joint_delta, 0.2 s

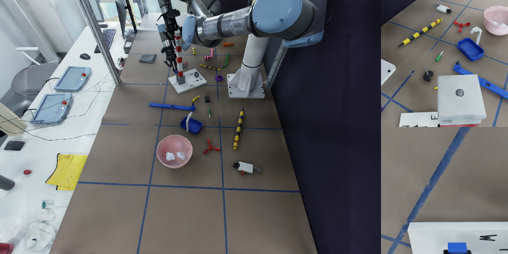R joints 46 -46 62 -51 145 128, 540 -105 69, -25 43 -87, -86 -51 0, 21. L joints -39 -188 -40 -39 -111 -163, 499 -36 329, -31 54 -79, 87 50 0, 29. Camera 360 1117 1016, 3 -58 -82, -100 -4 -2

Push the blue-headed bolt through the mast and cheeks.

R500500500500500500479 L500500499500500500515
